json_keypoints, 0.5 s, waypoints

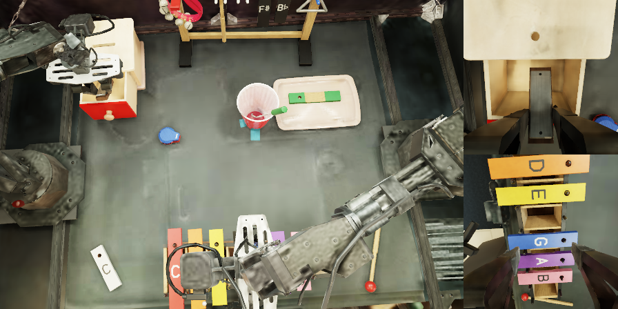R -217 -9 225, 0 18 -98, 100 0 0, 59. L 191 293 123, 10 -2 -99, 3 -100 2, 25. Camera -201 6 854, 28 0 -96, -6 -100 -1
{"right": {"points": [-216.9, -30.7, 343.1, -257.1, -9.6, 225.1, -177.8, -9.2, 224.9]}, "left": {"points": [178.9, 295.6, 242.4, 191.4, 271.0, 123.5, 190.1, 315.6, 122.6]}}

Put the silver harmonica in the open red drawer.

{"right": {"points": [-217.0, -30.6, 343.0, -257.2, -9.6, 224.9, -177.3, -9.3, 224.8]}, "left": {"points": [203.1, 297.2, 218.7, 215.2, 287.3, 99.3, 214.4, 307.2, 99.2]}}
